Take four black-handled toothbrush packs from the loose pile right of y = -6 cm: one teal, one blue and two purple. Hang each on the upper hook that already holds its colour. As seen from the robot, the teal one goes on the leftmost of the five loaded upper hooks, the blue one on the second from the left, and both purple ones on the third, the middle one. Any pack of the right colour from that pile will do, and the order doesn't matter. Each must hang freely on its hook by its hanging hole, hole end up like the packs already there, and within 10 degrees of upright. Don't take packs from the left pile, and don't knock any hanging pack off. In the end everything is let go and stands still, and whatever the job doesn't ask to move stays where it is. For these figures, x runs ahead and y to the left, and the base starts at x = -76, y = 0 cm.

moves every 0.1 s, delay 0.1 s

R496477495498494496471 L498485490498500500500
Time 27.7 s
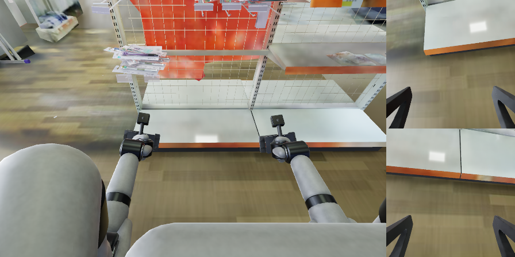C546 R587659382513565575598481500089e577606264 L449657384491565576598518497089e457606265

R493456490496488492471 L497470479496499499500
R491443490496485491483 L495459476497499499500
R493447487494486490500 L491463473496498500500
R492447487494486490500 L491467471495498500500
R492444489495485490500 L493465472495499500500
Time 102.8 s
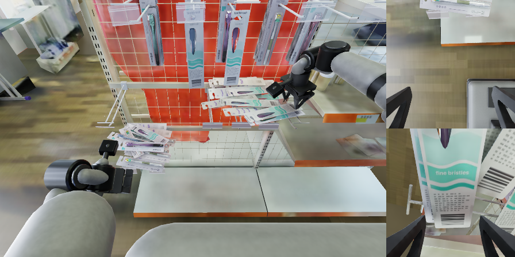C546 R593616389516599506467500594059e593549296 L438640322492589544600509500089e441605227

hold
R499503500501500501500
R499507500501499502500
R498510500
R499511499500499502500
R500507499
R500505500e496496502
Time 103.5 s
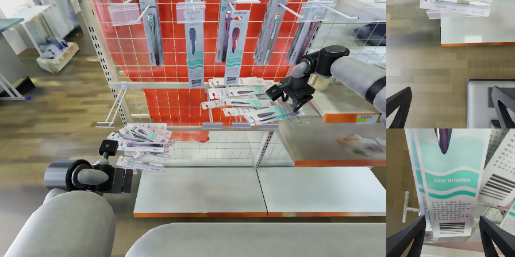C546 R592619389513599507466498594059e593550296 L438640322492589544600509500089e441605227

R501505501e495495504
R501503500
R498502502
R499504502
R499504501
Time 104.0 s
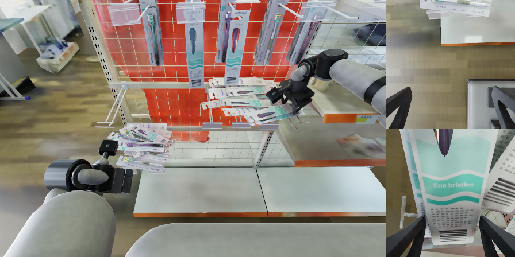C546 R593622389512599507466498594059e592550297 L438640322492589544600509500089e441605227

hold
hold
hold
hold
hold
hold
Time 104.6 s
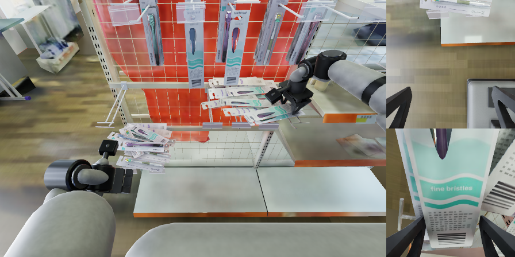C546 R593622389513599507466498594059e591550297 L438640322492589544600509500089e441605227

R500499500500500500495
R500499500500500500495
R500499500500500500495
R500499500500500500495
R500499500500500500495
R500499500500500500495
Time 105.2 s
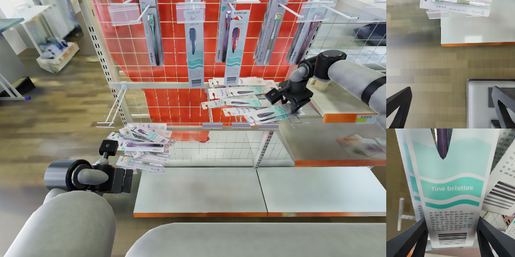C546 R593622389513599507466498594049e591550297 L438640322492589544600509500089e441605227

R500499499500500500495
R500499499500500500495
R500499500500500500495
R499499500500500500495
R500499500500500500495
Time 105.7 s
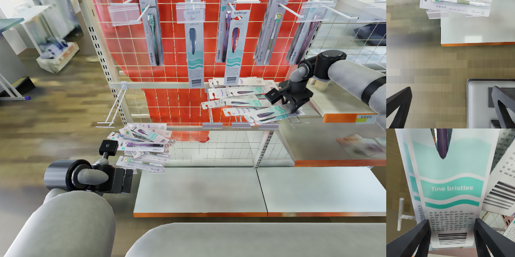C546 R593622389513599507466498594045e592550297 L438640322492589544600509500089e441605227

R500491497500500500509
R500484494
R502479492
R507477492
R505484496
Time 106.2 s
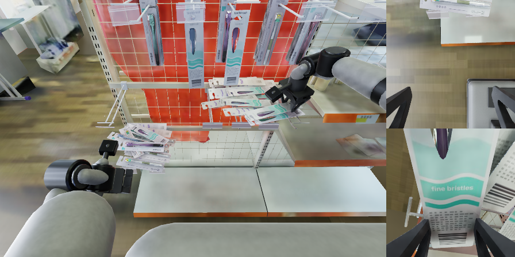C546 R591617387511599508465497594046e595548295 L438640322492589544600509500089e441605227

R503492498
R502498498
R502499498
R502499499
R501498499
hold
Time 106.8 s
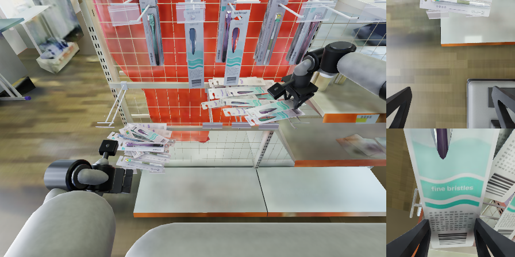C546 R592615387512599508465497594046e597547294 L438640322492589544600509500089e441605227

hold
hold
R494490489507502501500
R488481479515503503500
R486479477519504505500
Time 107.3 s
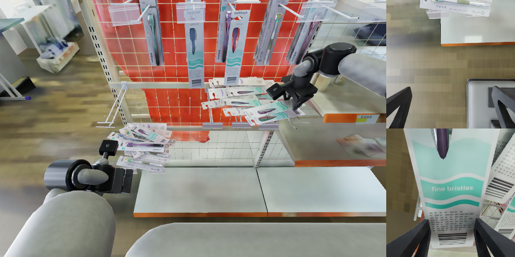C546 R588613384511599514467491594046e601545290 L438640322492589544600509500089e441605227

R492483481517508506500
R486489484514509508500
R479491488514509510500
R477491492513509511500
R478493493512510512500
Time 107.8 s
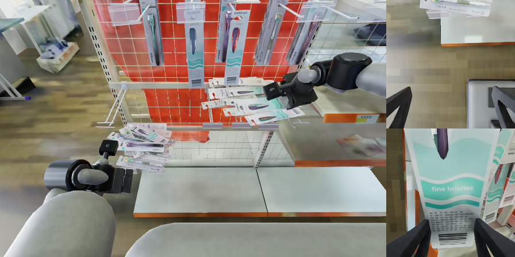C546 R577604376499591542486458590046e613540276 L438640322492589544600509500089e441605227

R480494495511511513500
R478494496511510513500
R479491499511510513500
R480491500510510513500
R481493500509511514500
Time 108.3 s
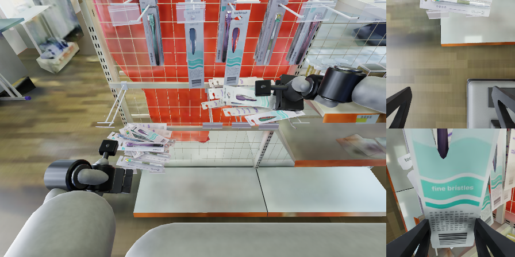C546 R568602374490581557511444582046e615543273 L438640322492589544600509500089e441605227

R480494500509511515500
R480494500509510515500
R479495500509509515500
R480495501509510515500
R481495501508511515500
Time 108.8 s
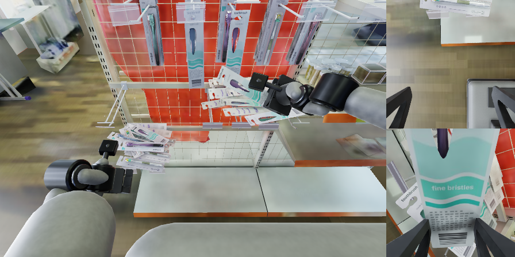C546 R559599374483566573544439566046e615555271 L438640322492589544600509500089e441605227

R481495500507510516500
R482494501508510516500
R483494502508510516500e489533497
R483495501507510517500e485537496
R484491502508510517500
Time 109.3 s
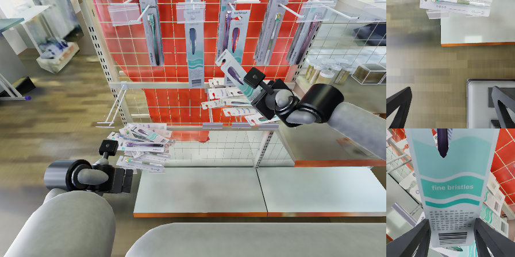C546 R552598375482554582567446550046e611570270 L438640322492589544600509500089e441605227

R484490502508510517500
R484492501508510518500
R486490503508511518500e464549487
R487490503508510518500e457550485
R488492501507510518500
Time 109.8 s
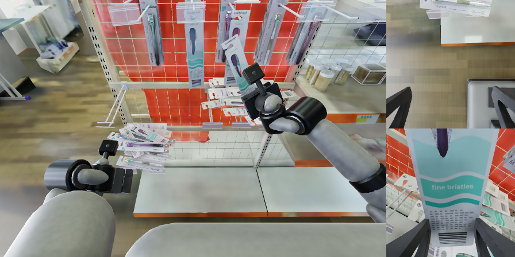C546 R545594376484536592589466529046e597591266 L438640322492589544600509500089e441605227

R490493501507510518500
R493488503508512517500e448534485
R493487503508512518500e442531485
R492488502507511519500
R485477505506508514500
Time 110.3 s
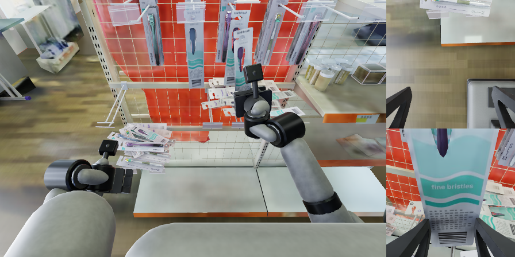C546 R540592376491525597599488512046e577607260 L438640322492589544600509500089e441605227

R478468507504506508500
R485474508502503504500
R498485509502502502500
R505498506e481501499
R505501504e482502496
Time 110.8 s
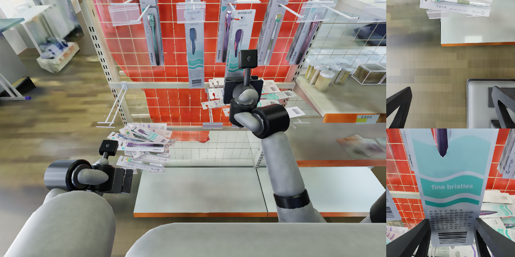C546 R533583379493518598600499507046e561609263 L438640322492589544600509500089e441605227

R503501501
R502499500
R502498500
R503498500
R502499500
hold
R501498500
R501498500
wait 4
R499498504
R498498507
R498499509
R499499509e481498502
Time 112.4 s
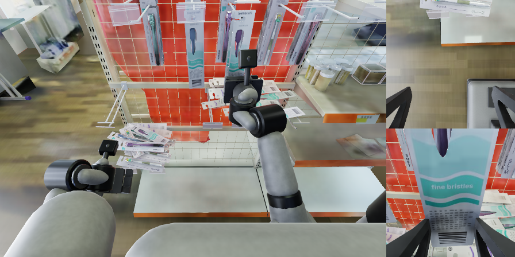C546 R533583381495519598600499505046e555610263 L438640322492589544600509500089e441605227

R500500509e477499500
R499502508
R499506508
R501505510
R500502510e485497502
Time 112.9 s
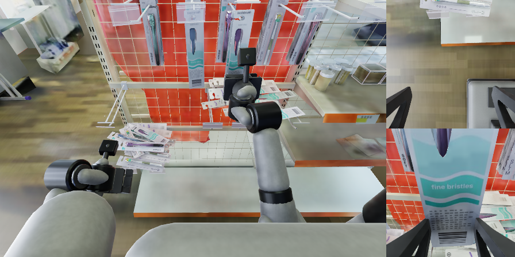C546 R534585385495520598600499505046e550609264 L438640322492589544600509500089e442605227

R499501510e483497502
R500501507
R499504506
R500504507
R499503508
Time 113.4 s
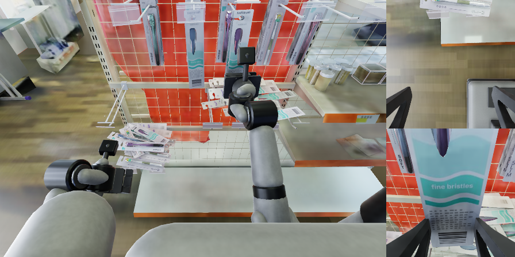C546 R534585388495519598600499505046e546609265 L438640322492589544600509500089e442605227

R499501506e490497501
R498499503e490498500
R498499501
R497500500
R497499501
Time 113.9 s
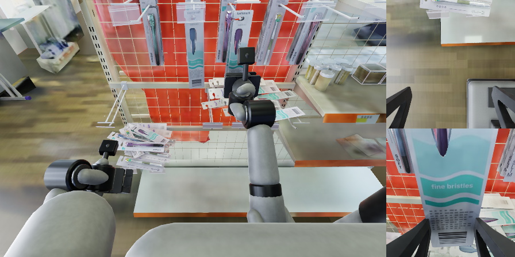C546 R535586389496519598600499505046e544608265 L438640322492589544600509500089e442605227

R497499501
hold
hold
hold
R500499500500500500526
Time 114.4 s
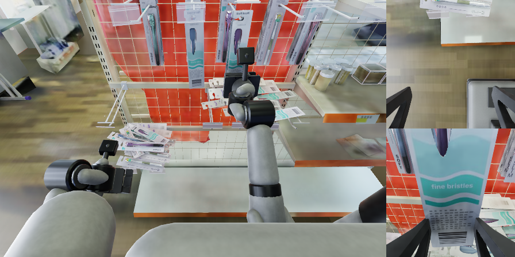C546 R535586390495519598600499505046e544608265 L438640322492589544600509500089e442605227

R500499500500500500526
R500499500500500500516
hold
hold
hold
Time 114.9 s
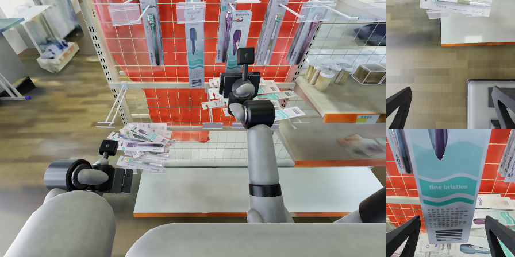C546 R535586390495519598600499505071e544608265 L438640322492589544600509500089e442605227

hold
R501497488499499499500
R502496475
R505499477495494494500
R509509486490489488500
R516506492490488485500
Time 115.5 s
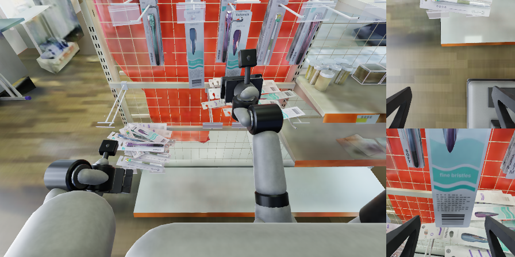C546 R534587383489524597599495512071e549610262 L438640322492589544600509500089e442605227

R517498494492488486500
R518500495492487486500
R520502495491487486500
R521501495491487486496
R522500496492487486500
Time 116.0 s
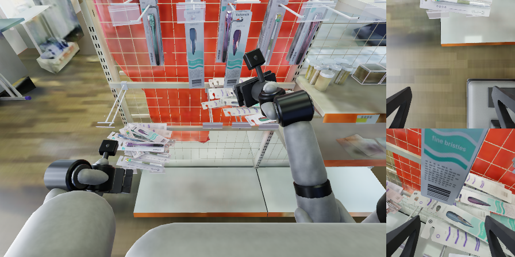C546 R542590380476543587590476537071e572605267 L438640322492589544600509500089e441605227

R524500497492488486500
R525503497491488486500
R527504498490488486500
R530505499490488485500
R528502500491487486500
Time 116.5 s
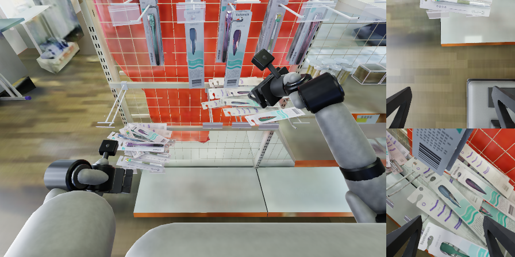C546 R555594378469565570569465563068e596590271 L438640322492589544600509500089e441605227

R529502501492487486500
R530503502492488486495
R530505502491488486495e526454504
R528505502491487486500e521455505
R528505502491487486500
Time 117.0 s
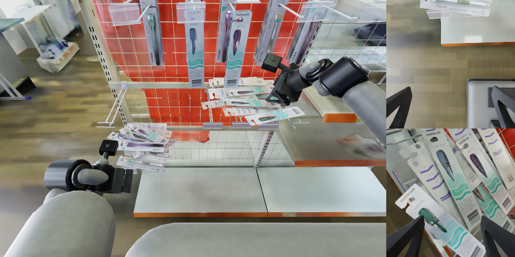C546 R566597379471580553546463580063e609573273 L438640322492589544600509500089e441605227

R528505504491488486500
R527506504492488486500
R526506505492488487500
R526507505492488487500
R524509506492488487500
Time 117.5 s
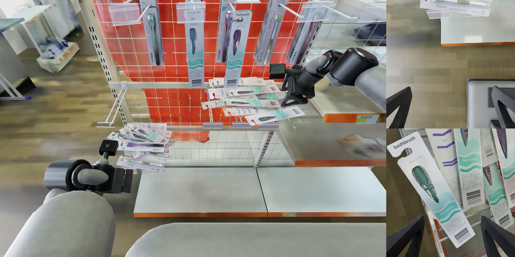C546 R581604380483593531516471594063e611559278 L438640322492589544600509500089e441605227

R520509507492487487500
R515511507491487487495
R514512508492487487495
R510513508493488489495
R507511507493490491500e485489518
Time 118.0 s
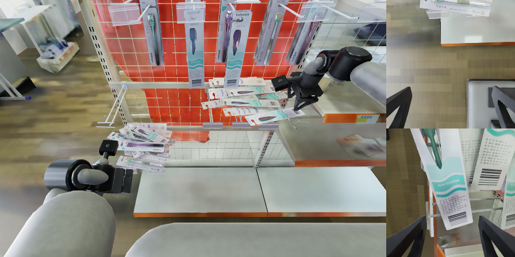C546 R591612383501599515489486598057e606555285 L438640322492589544600509500089e441605227

R505509506494492493500e486487516
R503503507497493494500
R501501507499495495500
R500503504498496496500
R500506502497496496500
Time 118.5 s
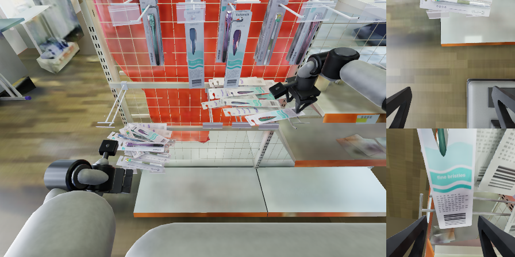C546 R593617385510599507477495597056e600553291 L438640322492589544600509500089e441605227

R501505503497496496500e490490509
R500503504498496497500e490488509
R499499506500497498500
R498496505
R499496503
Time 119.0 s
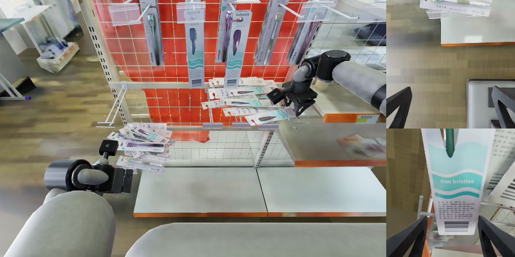C546 R594620385515599503472501596056e597551294 L438640322492589544600509500089e441605227

R499497502
R499497503
R499497503
R499497502
R500497501
hold
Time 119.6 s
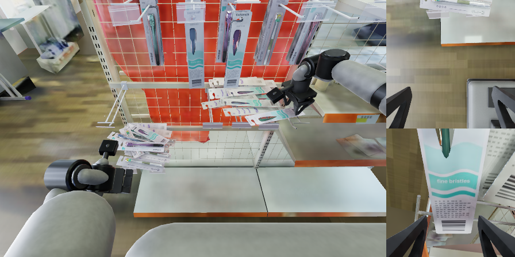C546 R594620385515599504472500596056e596551294 L438640322492589544600509500089e441605227

hold
R502503502500499501504
R502506502
R502507502500499501500
R500506502
R501508500
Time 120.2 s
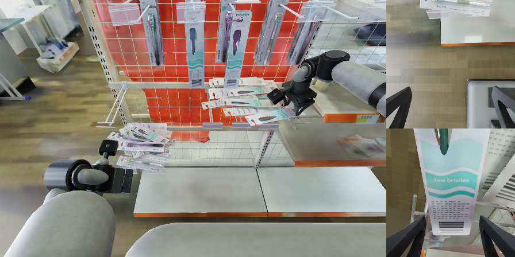C546 R594621386514599505470500595059e595551295 L438640322492589544600509500089e441605227

R501506499e496496503
R501506500e495495503
R500505500
R497502502
hold
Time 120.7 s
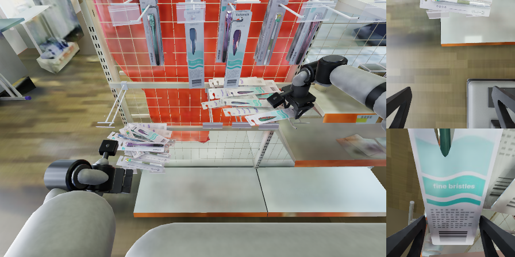C546 R595625386514599504470500595059e594551296 L438640322492589544600509500089e441605227

hold
hold
hold
R501499500500500500495
R500499500500500500495
R500499500500500500495
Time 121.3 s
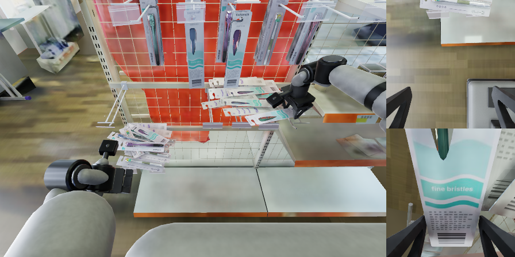C546 R595626386514599504470500595056e593552296 L438640322492589544600509500089e441605227

hold
hold
hold
R500499500500500500495
R500499500500500500495
R500499500500500500495
